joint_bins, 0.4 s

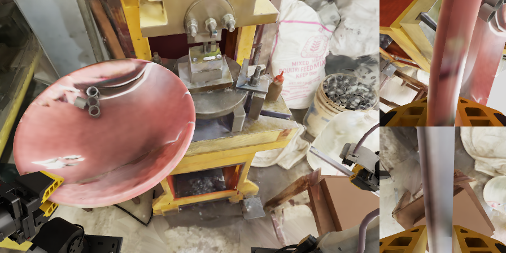R joints -50 105 62 -46 -18 -109, 244 -480 727, 26 19 -95, 85 -51 13, 21. L joints -19 11 55 -76 4 -89, 89 230 965, 78 -34 -52, 49 -19 85, 15. Camera -34 -43 1351, 56 8 -82, 7 -100 -4

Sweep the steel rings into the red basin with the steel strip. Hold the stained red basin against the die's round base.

117 164 144 141 142 120 0 161 132 115 147 110 118 0
